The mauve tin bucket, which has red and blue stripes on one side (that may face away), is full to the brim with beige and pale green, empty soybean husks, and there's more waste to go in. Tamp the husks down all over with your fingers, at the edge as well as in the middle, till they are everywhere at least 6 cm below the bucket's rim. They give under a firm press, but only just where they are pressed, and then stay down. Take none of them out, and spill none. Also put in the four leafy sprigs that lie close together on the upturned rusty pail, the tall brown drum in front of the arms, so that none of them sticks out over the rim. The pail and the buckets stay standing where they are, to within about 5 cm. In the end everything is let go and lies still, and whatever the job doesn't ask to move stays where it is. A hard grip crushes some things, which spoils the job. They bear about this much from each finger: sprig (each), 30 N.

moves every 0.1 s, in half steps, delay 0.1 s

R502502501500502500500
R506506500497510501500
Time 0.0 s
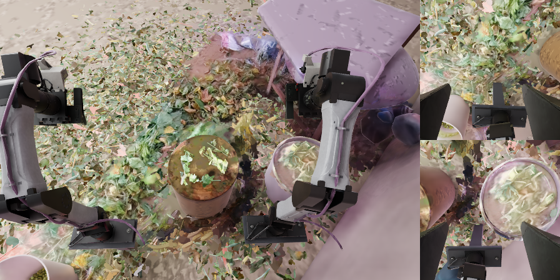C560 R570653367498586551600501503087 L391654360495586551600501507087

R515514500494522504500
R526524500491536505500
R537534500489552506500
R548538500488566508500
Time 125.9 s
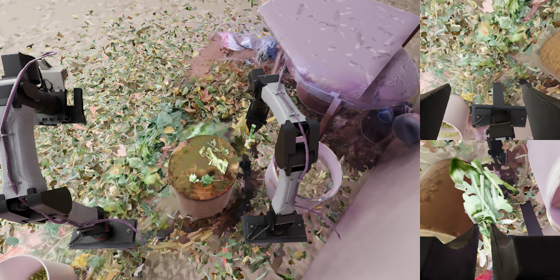C560 R551703383504599509592500460013 L391654360495586551600501507087

R681504449508506501500
R666506434507504499500
R649506423507504499500
R630506415507502499500
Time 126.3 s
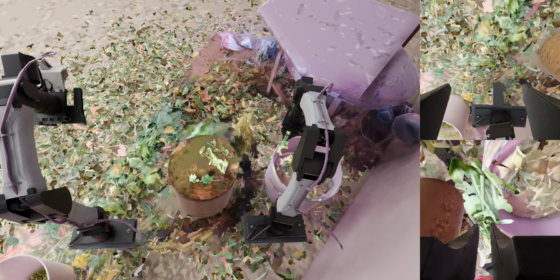C560 R583706374506599510585500448013 L391654360495586551600501507087

R611506416507502499500
R590506418507500499500
R572506426507498499500
R553504435507498499500
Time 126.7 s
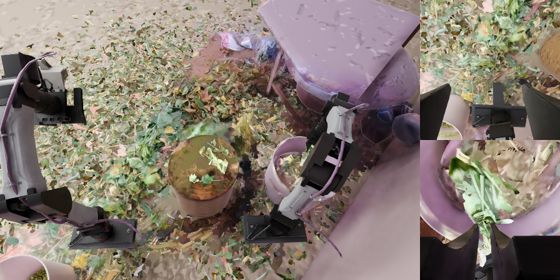C560 R602708361509599510581499441013 L391654360495586551600501507087

R535502452507496499500
R517498468509494499500
R502496484509492499500
R494496493509492499500
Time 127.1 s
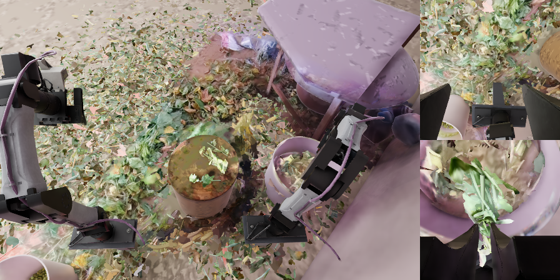C560 R607709354509599510580498440013 L391654360495586551600501507087

R493496497508494501500
R493496497506494500500
R493496497506494500500
R493496497506496500500
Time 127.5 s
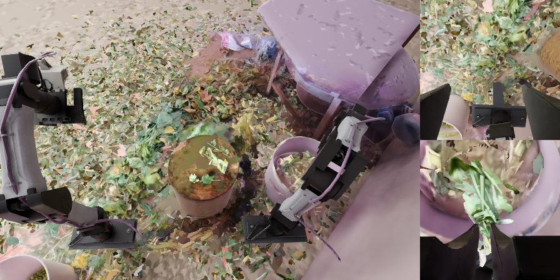C560 R607709354509599511581499441013 L391654360495586551600501507087

R494494498506496500500
R496496498
hold
hold
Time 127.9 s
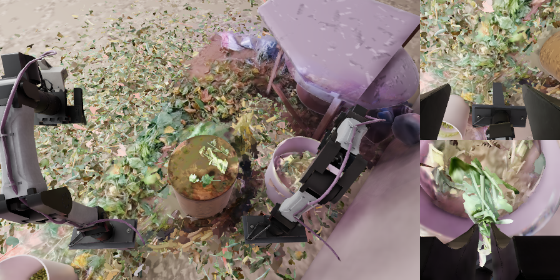C560 R606708354509599514582500443013 L391654360495586551600501507087

hold
R502530501
R502560501
R498580495
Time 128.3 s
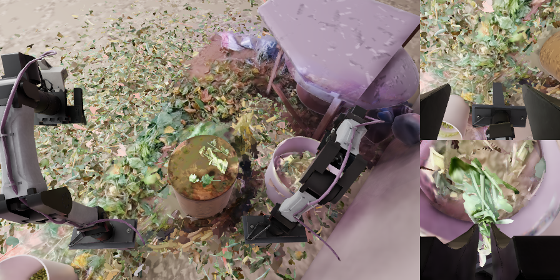C560 R607712355511598516582500443013 L391654360495586551600501507087

R494590493494500504500
R494596493491502505500
R493602491491502507500
R491578490491500507500
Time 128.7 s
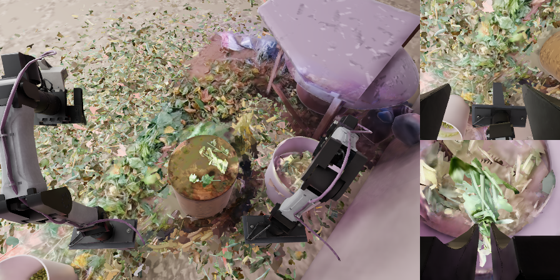C560 R608725356512598517582500443013 L391654360495586551600501507087

R491576490491500507500
R496580494494502504500
R493578491493502506500
R489566485491500507500
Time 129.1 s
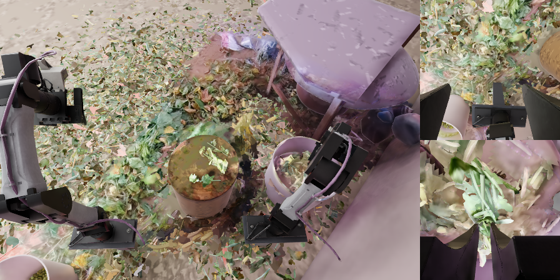C560 R608736356511598517582500443013 L391654360495586551600501507087

R491540490491500505532
R494524493494500504532
R494518493494500504520
R494518493494500504500
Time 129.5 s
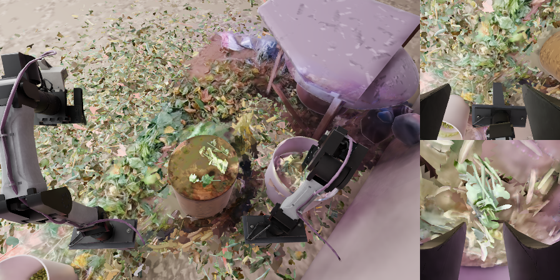C560 R607739355510598516582501443044 L391654360495586551600501507087

R494518493494500504500
R494518493494502504500
R496466494
R497412497
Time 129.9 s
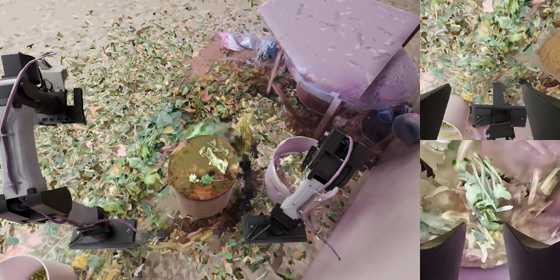C560 R606741353508599512582501443044 L391654360495586551600501507087

R499364513
R509334541514500486500
R490340554516500487500
R463358558513502490500
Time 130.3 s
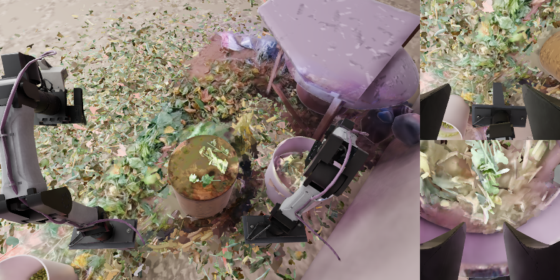C560 R604720353506599510582501443044 L391654360495586551600501507087

R470408546509504493500
R487446531509506493500
R499470513507506494500
R499476508504504495500
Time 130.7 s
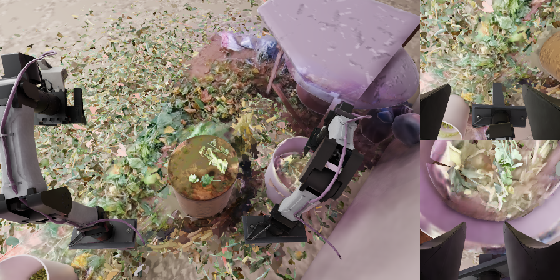C560 R600711358506599513583502444044 L391654360495586551600501507087

R501474509504504495500
R501474509505504493500
R502476510505502493500
R502484505502502494500
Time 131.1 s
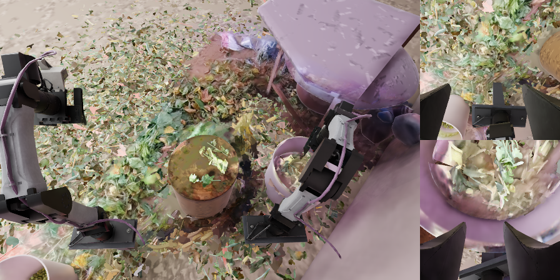C560 R599709359507599514582502443044 L391654360495586551600501507087

R504492502
hold
hold
hold
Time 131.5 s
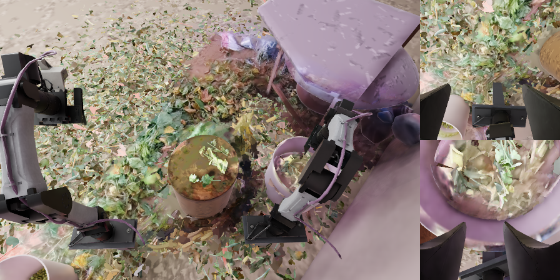C560 R599708359509599514581501442044 L391654360495586551600501507087

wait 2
R496500505500496500500
R484498513500490500500
R465496527500480500500
R443494537499470502500
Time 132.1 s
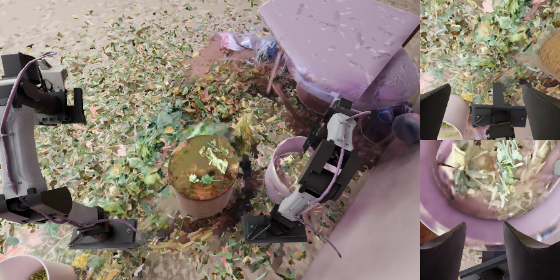C560 R597707361509599514584501445044 L391654360495586551600501507087

R423492546497460501500
R403494551495450502500
R385498552493442501500
R371502546492436503500
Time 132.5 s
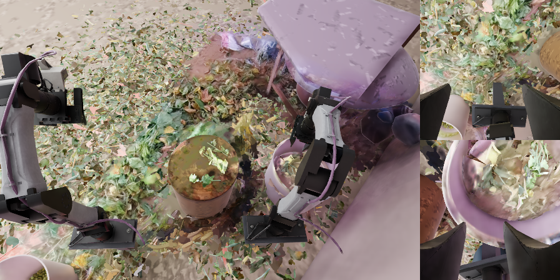C560 R581703370505598517595501469044 L391654360495586551600501507087

R355502536490432502500
R345500525491428501500
R335500512491426501500
R331502495491426501500
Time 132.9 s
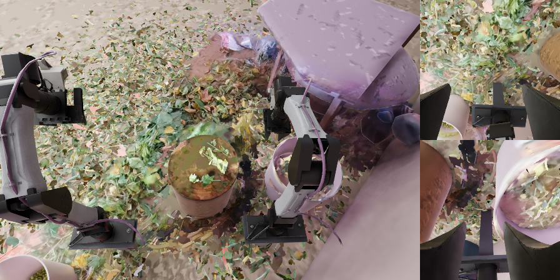C560 R554700375499599516600500509044 L391654360495586551600501507087

R335502481489428500500
R339504466490428498500
R350506455490432498500
R363506443490436498500
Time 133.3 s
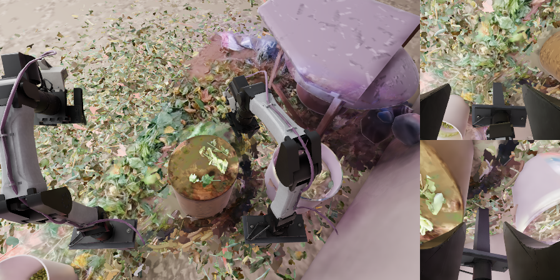C560 R525697369494599512588499548044 L391654360495586551600501507087

R381508442492442499500
R399508441493448497500
R420510447493456497500
R440514458493466497500
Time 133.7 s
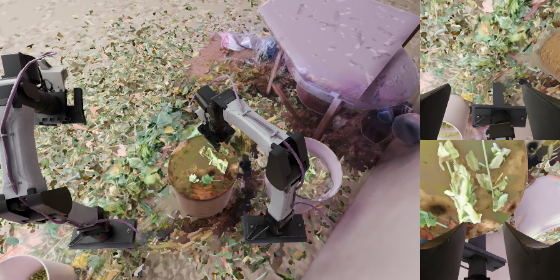C560 R507695359492599510569498572044 L391654360495586551600501507087

R463518474493478497500
R484520487493488497500
R493520495493494497500
R496520498493496497500
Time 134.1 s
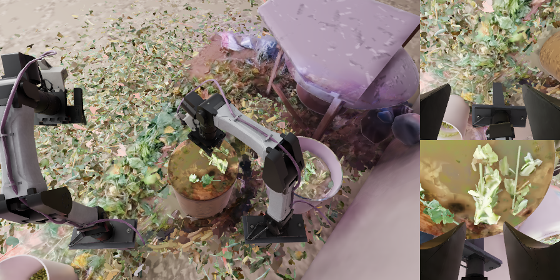C560 R502695356492599509564498577044 L391654360495586551600501507087

R496520498493496497500
R496520498493496497500
R497520497493496497500
R499516497493496497500
R499510497494496500500
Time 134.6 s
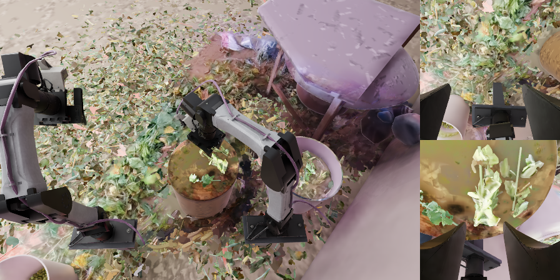C560 R502697356493600507563499578044 L391654360495586551600501507087

R499504497
hold
hold
hold
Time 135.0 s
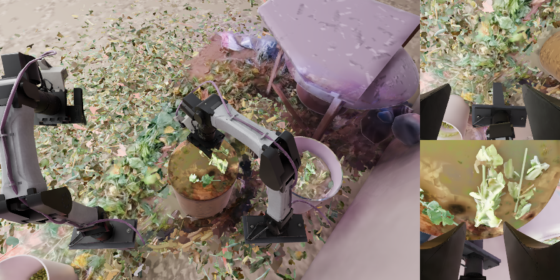C560 R502698356493600505562500579044 L391654360495586551600501507087

hold
hold
R496528500502502501500
R491558501502504501500
R499562497
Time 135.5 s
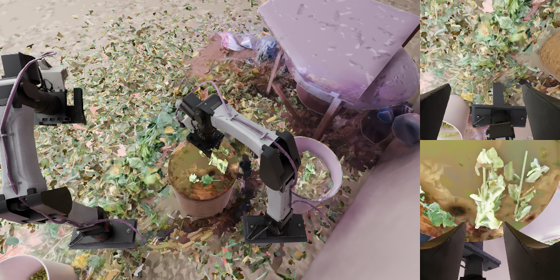C560 R500700357491599507562500579044 L391654360495586551600501507087

R507560488494504493500
R506560492496504494500
R506560492498504495500
R509554489496504494500
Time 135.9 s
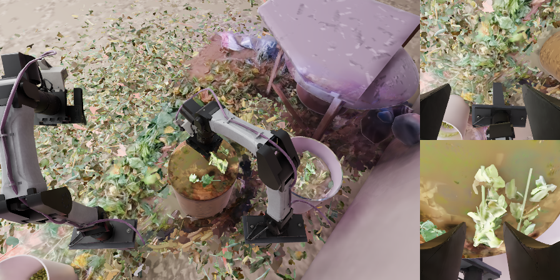C560 R500708357491599506562500579044 L391654360495586551600501507087

R507542488496504494500
R506536490
R506530490497504497494
R506524490497504497494
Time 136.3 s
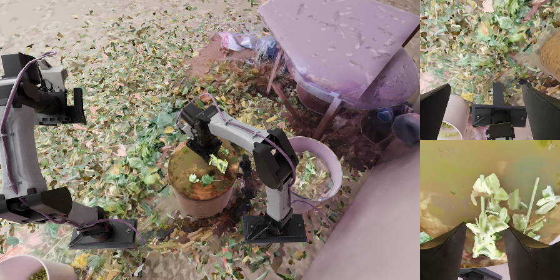C560 R501712357492600506562500578042 L391654360495586551600501507087

R506518490499504497489
R506518490499504497489
R505518489497504497489
R503518486496502498489
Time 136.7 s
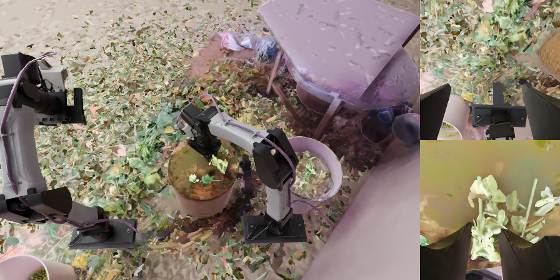C560 R501712357492599507562499578028 L391654360495586551600501507087

R504516484494502498489
R506516485494502498489
R504516484494502498490
R504516484493502497492
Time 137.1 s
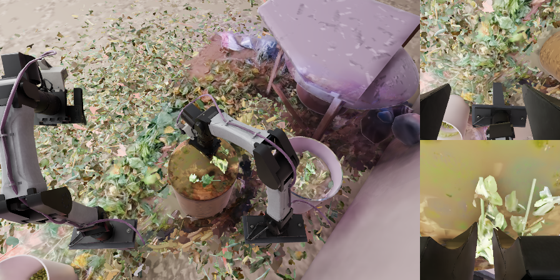C560 R501712358492599508563499578013 L391654360495586551600501507087

R504516484493500497493
R504518484493500497495
R504516484493500497495
R504492484493500497504
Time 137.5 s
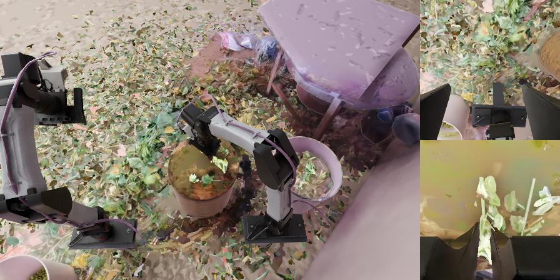C560 R501712358492599508563499578012 L391654360495586551600501507087

R504468484493500497500
R501428487
R490390502
R485412511508502508500
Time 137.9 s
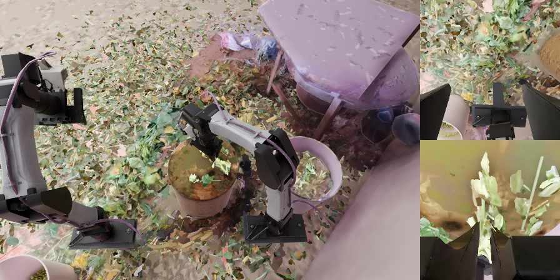C560 R503704354496600502563501578012 L391654360495586551600501507087

R486450512508502508500
R494478504
R497480503
R494480504
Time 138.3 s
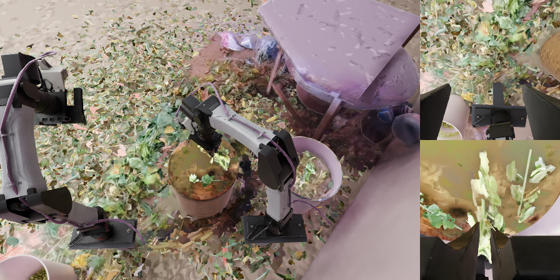C560 R502700355494600503563501577012 L391654360495586551600501507087

R496480505
R496484505
R499490502
R499492502
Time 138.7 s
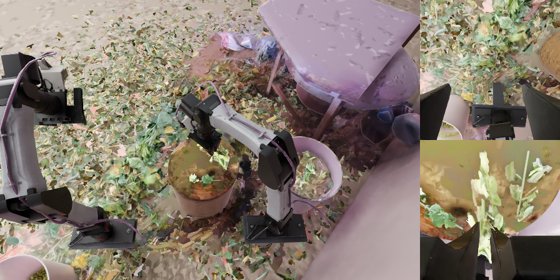C560 R501698356493600504563501577012 L391654360495586551600501507087

R500494500
R500494500
R502496501
R502496501
R502496501
R502496501
hold
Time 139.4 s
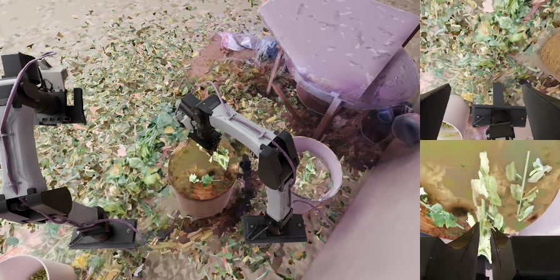C560 R501698356493600505563501577012 L391654360495586551600501507087

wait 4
R505502504
R516502513500506500500
R535504530502514501500
R562506545502524501500
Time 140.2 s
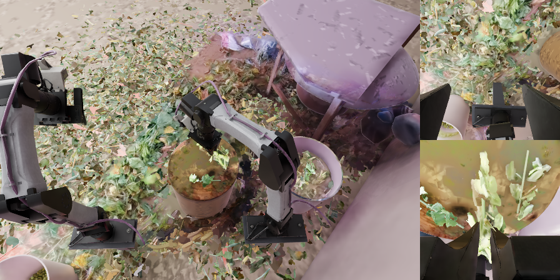C560 R502697357492600505565501576012 L391654360495586551600501507087

R587512557500532500500
R606518563500538500500
R623522564500544500500
R640524560502548501500
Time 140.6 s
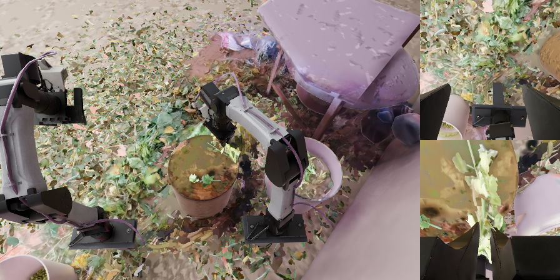C560 R518698367493599508580501560012 L391654360495586551600501507087

R656522552504552502500
R668522539502554501500
R677524523502556501500
R681528508502556501500
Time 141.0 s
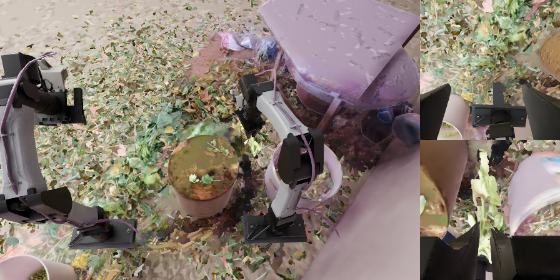C560 R545699376495599514596500529012 L391654360495586551600501507087

R682528489502556501500
R679528470502556501500
R671528454502556501500
R657528439502554501500
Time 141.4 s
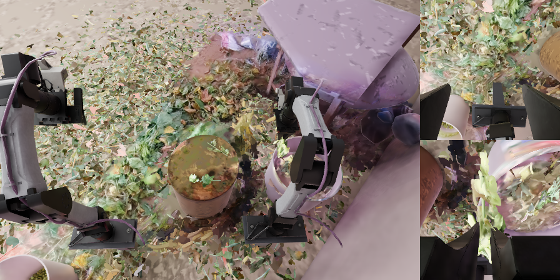C560 R577702373502598518600500492012 L391654360495586551600501507087

R641528431504550502500
R625528424504546502500
R609526420502544501500
R591526421501538503500
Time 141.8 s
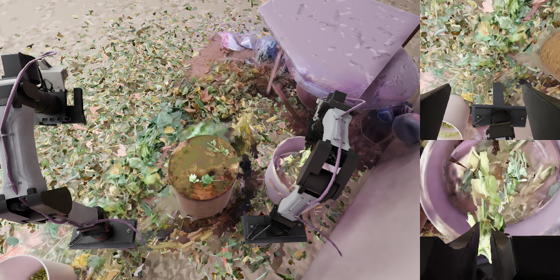C560 R600704361509598519592499460012 L391654360495586551600501507087

R573526428501532503500
R556524439501526503500
R538522451501518503500
R521518465501510503500
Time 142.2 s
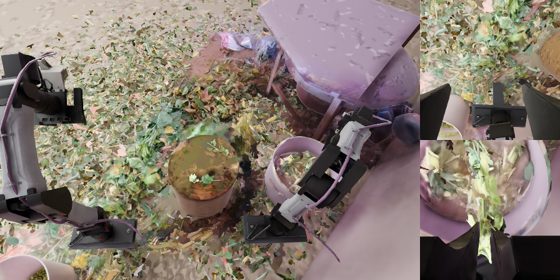C560 R612706351513597518583499444012 L391654360495586551600501507087

R508516482
R501516492
R499516493
R499516493
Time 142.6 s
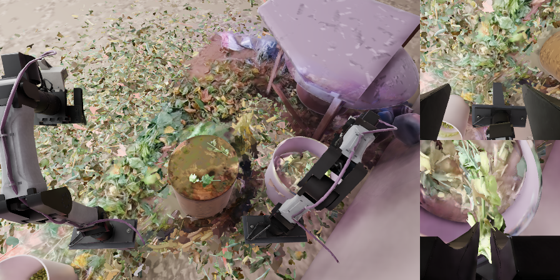C560 R613706350514597518582499442012 L391654360495586551600501507087

R499516493
R500516494
R500512496
R499508497
R498506499
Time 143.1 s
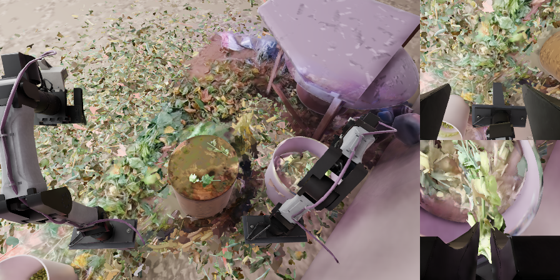C560 R613707349513597519582500443012 L391654360495586551600501507087

R501506498
R500504500
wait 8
R500532500
R500562500
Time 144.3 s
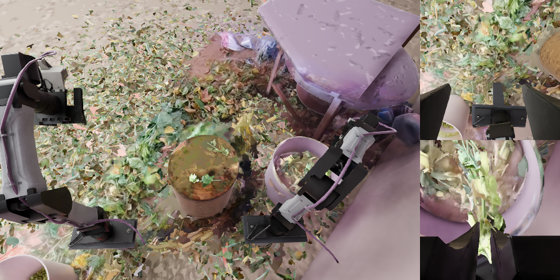C560 R613709349514597520582500443012 L391654360495586551600501507087

R497580497
R494584493
R497582497
R497582497
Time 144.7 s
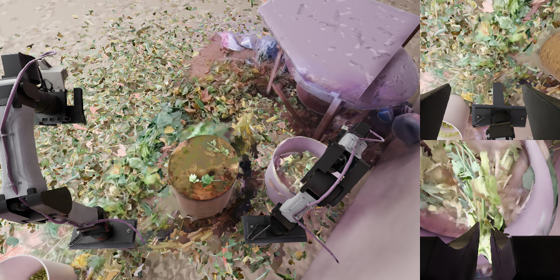C560 R613723350513597520582500443012 L391654360495586551600501507087

R495560496
R494558493
R500564500
R499560497
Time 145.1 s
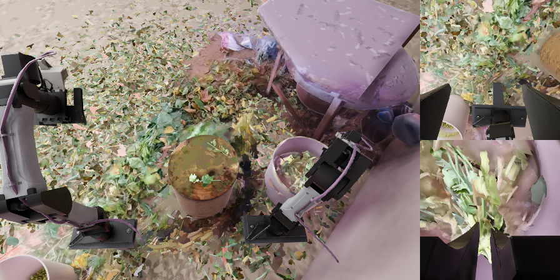C560 R614735350514597520582500443012 L391654360495586551600501507087

R494548493
R497520497497500501533
R500506500500500500533
R500500500500500500520
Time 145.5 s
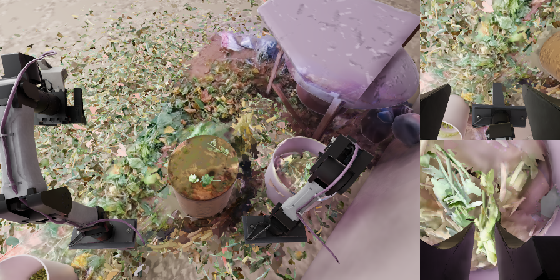C560 R613741349512598518582501443043 L391654360495586551600501507087

hold
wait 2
R500454500
R500408500
R503362514504500495500
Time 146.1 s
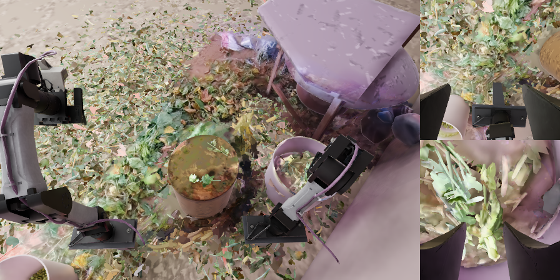C560 R609738345506599512582502443044 L391654360495586551600501507087

R516332541515500485500
R494340552515502485500
R467356558511502489500
R475404544508504490500
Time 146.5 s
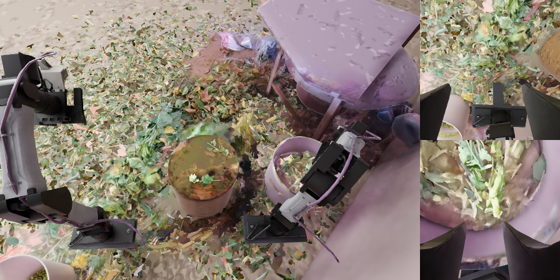C560 R606715350508598516583502445044 L391654360495586551600501507087

R495444528508506490500
R507468509506508492500
R506474507503506493500
R508474508503504493500
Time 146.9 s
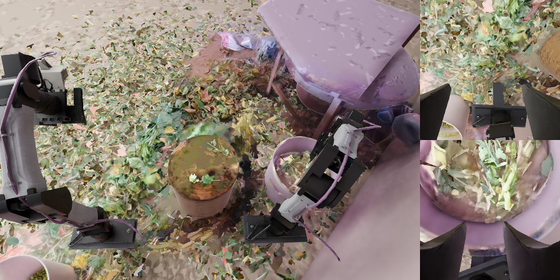C560 R605711353509598517582503443044 L391654360495586551600501507087

R508474508503502493500
R508476508505502493500
R505482504504502495500
R502490501
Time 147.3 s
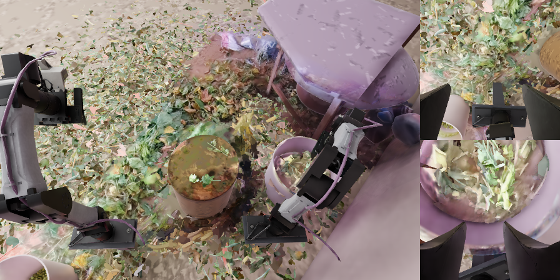C560 R605708354512598519582501442044 L391654360495586551600501507087

hold
hold
hold
R496500505500496500500
R487496516500490500500
